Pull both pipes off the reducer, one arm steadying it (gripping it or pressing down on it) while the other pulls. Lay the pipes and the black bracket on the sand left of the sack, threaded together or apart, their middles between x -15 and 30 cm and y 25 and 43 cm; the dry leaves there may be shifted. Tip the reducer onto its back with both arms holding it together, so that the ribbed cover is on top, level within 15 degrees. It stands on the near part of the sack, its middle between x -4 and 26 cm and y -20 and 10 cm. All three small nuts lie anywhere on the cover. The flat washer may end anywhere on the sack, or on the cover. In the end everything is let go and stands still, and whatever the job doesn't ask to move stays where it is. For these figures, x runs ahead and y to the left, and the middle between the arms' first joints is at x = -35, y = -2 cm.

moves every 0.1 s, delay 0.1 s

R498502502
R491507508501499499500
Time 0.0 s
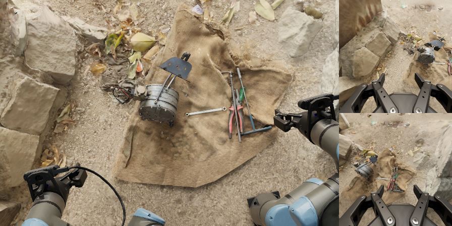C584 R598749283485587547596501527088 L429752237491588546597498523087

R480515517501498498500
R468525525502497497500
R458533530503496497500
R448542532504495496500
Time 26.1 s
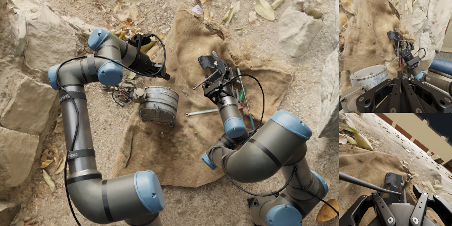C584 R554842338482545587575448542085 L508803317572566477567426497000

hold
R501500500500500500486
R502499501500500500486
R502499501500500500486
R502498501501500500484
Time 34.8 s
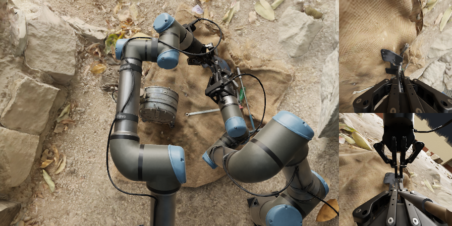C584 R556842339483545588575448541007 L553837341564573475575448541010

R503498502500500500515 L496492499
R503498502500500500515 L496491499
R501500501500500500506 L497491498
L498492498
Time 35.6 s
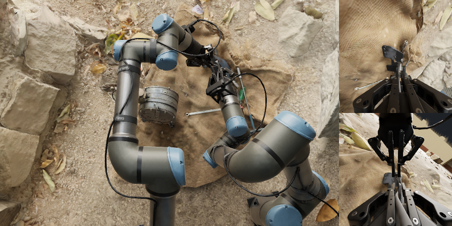C584 R557841339483545588575448541022 L551834339564573475575449542010

L499494498
L499495498
L499495499
L500495499
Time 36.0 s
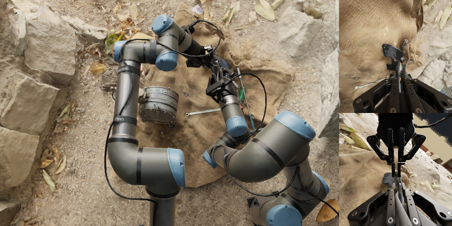C584 R556841339483545588575448541022 L551834338564573475575449542010

L500495499
L500495499
L500495499
L500495499
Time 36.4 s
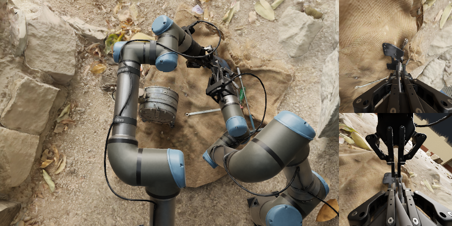C584 R556841339483545588575448541022 L551833337564573475575449541010

L500495498
L500495498
L500495498
L500495499
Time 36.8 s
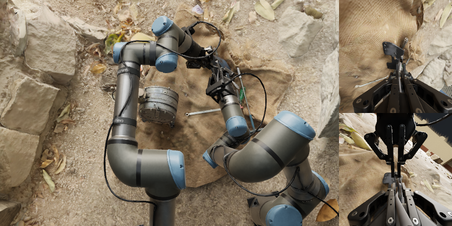C584 R556841339483545588575448541022 L551833336564573475575448541010

L500495500
L500496501
L501496501
L501496501
L500497501
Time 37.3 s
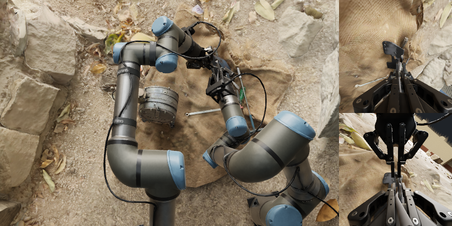C584 R556841339483545588575448541022 L551832336564573475575448541010

L500498501
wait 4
R501500499 L500499499
L501499498
R501500498 L501500497
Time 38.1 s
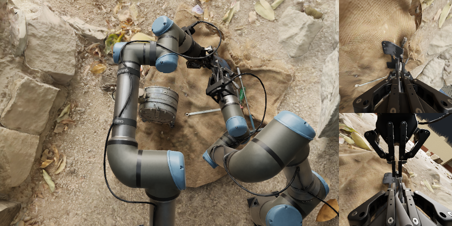C584 R557841339483545588575448541022 L551832336564573475575448541010

R501500498 L502502497
R501500497 L502501497
R501499498 L502501497
R501499498 L502501497
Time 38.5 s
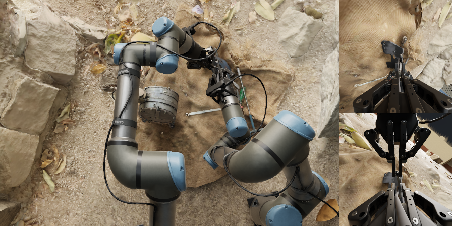C584 R557841338483545588575448541022 L552832335564573476575448541010

R501499498 L502501497
R501499498 L502501497
R500499498 L502501496
L501501497
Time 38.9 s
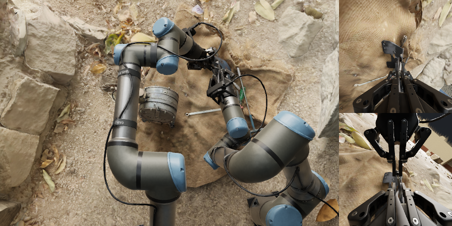C584 R557841338483545588575448541022 L552832334564573476575448541010

L501501498
hold
R500499499500500500478
R500499499500500500478
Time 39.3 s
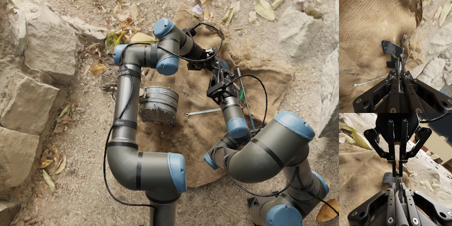C584 R557841338483545588575448541022 L552832334564573476575448541010

R500499500500500500478
R500500500500499500486
R500500500500499500487
R499500500500499500487
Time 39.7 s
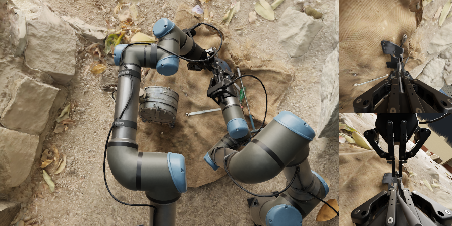C584 R557841337483545588575448541013 L552832334564573475575448541010

hold
hold
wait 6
L500500500500500500516
L500500500500500500516
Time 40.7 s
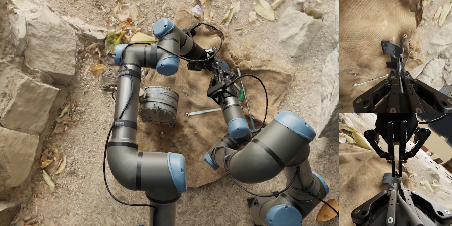C584 R558841337482545588574448542012 L552832334564573475575448541010

L499499500500500500524
L498499500500500500514
L493493503500500500520
L488487505500500500511
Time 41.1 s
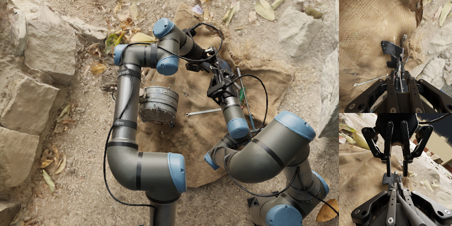C584 R557841337482545588574448542012 L552831334564573475575448541034

L480477509500500500528
L475474509500500500518
L467464512501500500530
L462460512501499500517
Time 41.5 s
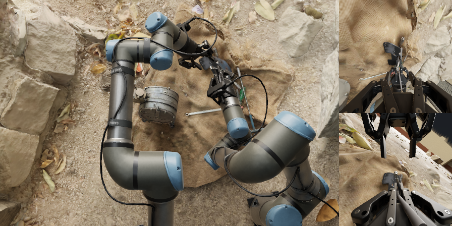C584 R557841337482545588574448542011 L545823337564573475575448541061

L459454507505497501517
L460454499509494501500
L461452488514491502500
L462452484516489501500
